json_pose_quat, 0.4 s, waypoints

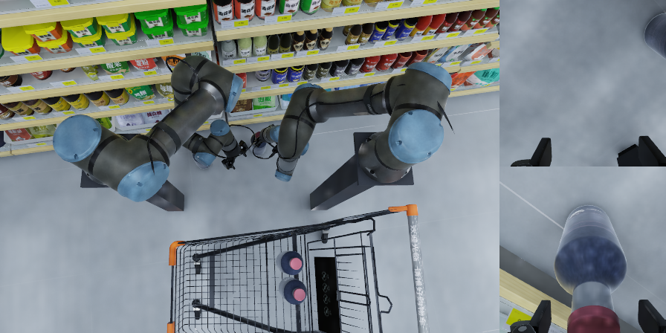R 319 -70 -1306, 23 25 -94, -74 67 0, 79. L 159 38 -1197, -22 -25 -94, 75 -67 0, 79. Camera -261 6 474, 23 -1 -97, -1 -100 1
{"right": {"position": [0.319, -0.070, -1.306], "rotation": [0.159, -0.398, 0.901, 0.068], "gripper": 0.079}, "left": {"position": [0.159, 0.038, -1.197], "rotation": [0.068, 0.900, 0.403, -0.153], "gripper": 0.079}}

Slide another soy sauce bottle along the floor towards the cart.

{"right": {"position": [0.319, -0.068, -1.305], "rotation": [0.160, -0.398, 0.901, 0.069], "gripper": 0.038}, "left": {"position": [0.159, 0.037, -1.197], "gripper": 0.078}}
